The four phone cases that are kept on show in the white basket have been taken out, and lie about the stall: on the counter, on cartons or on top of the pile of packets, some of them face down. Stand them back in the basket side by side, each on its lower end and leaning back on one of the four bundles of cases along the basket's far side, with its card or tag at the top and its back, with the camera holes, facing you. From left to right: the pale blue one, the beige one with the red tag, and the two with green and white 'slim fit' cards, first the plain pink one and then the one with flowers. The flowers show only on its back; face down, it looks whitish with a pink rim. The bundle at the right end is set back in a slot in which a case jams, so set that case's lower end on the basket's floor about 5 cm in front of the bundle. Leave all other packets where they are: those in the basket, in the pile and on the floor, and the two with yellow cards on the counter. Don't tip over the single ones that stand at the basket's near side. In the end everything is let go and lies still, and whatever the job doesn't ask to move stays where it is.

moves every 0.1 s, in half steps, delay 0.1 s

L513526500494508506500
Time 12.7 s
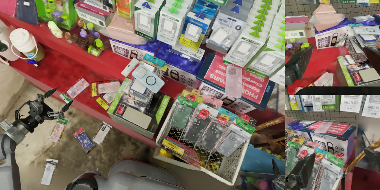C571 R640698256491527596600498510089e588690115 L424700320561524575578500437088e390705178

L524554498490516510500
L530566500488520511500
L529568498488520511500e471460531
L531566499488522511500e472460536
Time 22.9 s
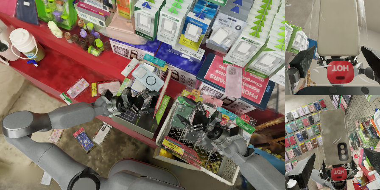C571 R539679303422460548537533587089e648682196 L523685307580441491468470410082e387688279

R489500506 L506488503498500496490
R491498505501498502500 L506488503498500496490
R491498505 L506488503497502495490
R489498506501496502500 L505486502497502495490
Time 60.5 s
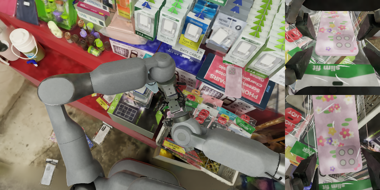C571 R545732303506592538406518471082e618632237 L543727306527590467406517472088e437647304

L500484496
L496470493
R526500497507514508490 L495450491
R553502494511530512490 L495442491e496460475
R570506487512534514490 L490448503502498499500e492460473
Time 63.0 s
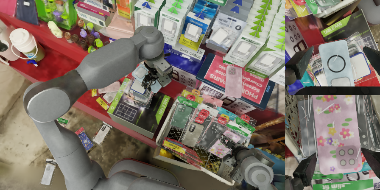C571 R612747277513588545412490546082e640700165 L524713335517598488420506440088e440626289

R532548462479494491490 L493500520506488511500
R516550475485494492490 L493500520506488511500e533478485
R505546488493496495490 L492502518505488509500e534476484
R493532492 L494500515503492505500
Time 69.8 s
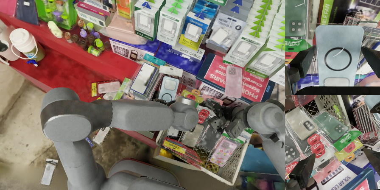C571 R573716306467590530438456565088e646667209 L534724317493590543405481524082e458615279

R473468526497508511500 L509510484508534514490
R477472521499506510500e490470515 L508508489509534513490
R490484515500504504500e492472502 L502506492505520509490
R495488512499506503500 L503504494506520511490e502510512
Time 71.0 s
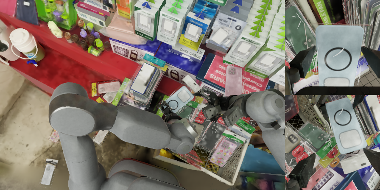C571 R564707312459586530449451571088e643659214 L538728313501582557435457563082e460618284

R498496505 L503504496507522508490
R496494505499504503500 L505502497508528511490
R496494505e495486498 L503504496505518509490
R500496504e496486497 Le497506506
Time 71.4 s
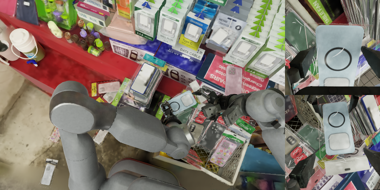C571 R563706313458586530451451572088e642658215 L539729312505580560450450571082e460620286

R504500503 Le497506506
L499496503
L499496503
L499496503
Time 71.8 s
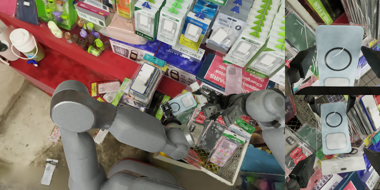C571 R563706313458586531451450572088e642657214 L539729311506580560451450571082e460621287

L499496503
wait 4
R499520510
R496538518500502500500
R497534511
R497530506
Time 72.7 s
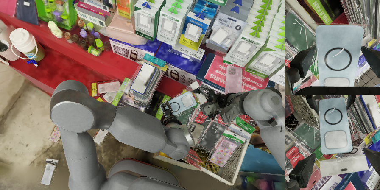C571 R563711316458585531452450572088e642657216 L539729311506580560451450571082e460621287

R495528512
R495524507
R497520506
R498518508
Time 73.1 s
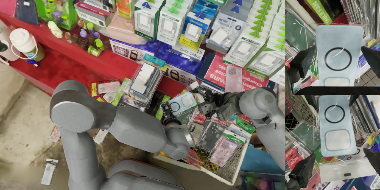C571 R562714318458585531452450572088e641658218 L539729311506580560451450571082e460621287

R498516505
R497512504
R497510504
R497510504
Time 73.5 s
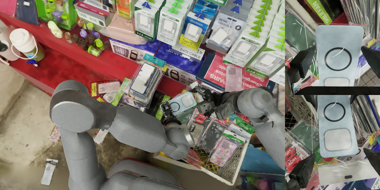C571 R562716319458585531452450572088e641658219 L539729311506580560451450571082e460621287

R498512505
R498512505
R498514505
R498510505
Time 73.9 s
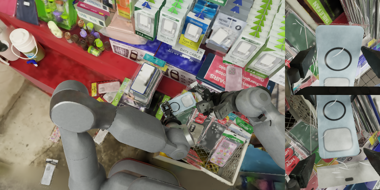C571 R562718321458585531452450572088e641658220 L539729311506580560451450571082e460621287

R497508504
R498504501500500500460
R499504498500500500460
R499502498500500500460
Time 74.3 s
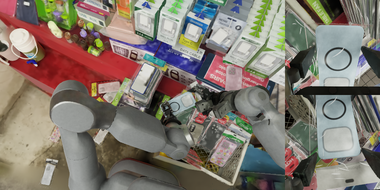C571 R562719321458585531452450572082e641658221 L539729312505580560451449571082e460621287

R500502500500500500460
R500502500500500500460
hold
L500500500500500500514
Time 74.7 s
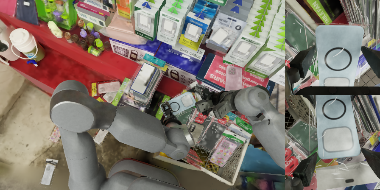C571 R562719321458585531452450572082e641658221 L539729312505580560451449571082e460621287

L500500500500500500508
L500500500500500500507
hold
hold
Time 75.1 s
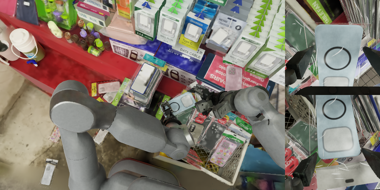C571 R562720321458585531452450572082e641658221 L539729312505580560451449571088e459620286

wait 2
L500488491
L498476480
R526498488494498485490 L496460472
R550494480488496470490 L496454468
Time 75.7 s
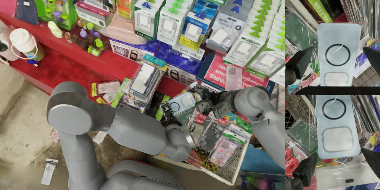C571 R563720320460587530451452573082e641658221 L539726309505580560451450571088e457619285

R555488484490494465490 L498466480492500486500
R553488485491490466490 L499484494483500473500
R541492487493488470490 L491494500479500470500
R531494490495490473490e469444510 L489496497480500472500
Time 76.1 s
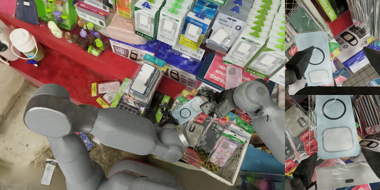C571 R573719316480596521438471573082e637651224 L539719306516583554445462574088e445620284

R518500488495488473490e464436508 L487492500480500472500
R517502489496486472490 L488492502482500471500
R504508491497484474490 L488490502483500473500
R493512490497482477490e458448516 L487492500483502473500
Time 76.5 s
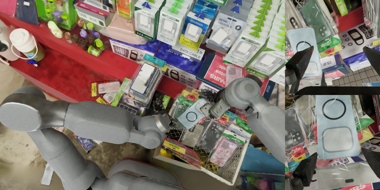C571 R577719314496598517428485568082e631642226 L537716307534584543439484578088e423632287

R477518492499480478490e449440516 L487488505482500471500
R474520494502480478490 L487488505482500471500
R467528493504480482490 L489486506484502470500
R461534496504482486490e462466518 L489486506484502470500
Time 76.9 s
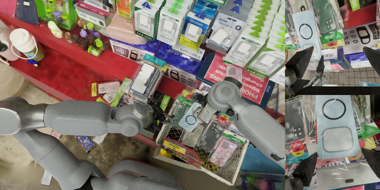C571 R573723313508598518418496557082e623633230 L535712309552579533439507579088e404647284

R460538494506482490490e461468516 L489488506484502470500e433568464
R468538495508484489490 L492488507484502470500
R468542492507484492490 L492492507484502475500
R468544492507484492490 L495492507486502474500
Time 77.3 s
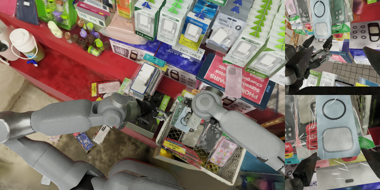C571 R566730313512596525412499547082e618629233 L533708310569568524445528579088e390661277

R473548492508486493490 L497490511486502474500
R475550491509484495490 L498490508486502474500
R482550487507486496490 L500492509487502475500
R486550487507488496490 L502494508487504475500
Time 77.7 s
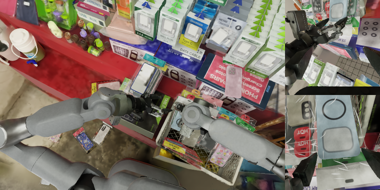C571 R560738312513593533407499538082e616630237 L533705311582555516455545577088e384671272

R492546489505492497490 L503494510487504475500
R495544487502494499490 L504496512487502475500
R497538490 L507496510487504475500
R497534490 L508498507486504474500
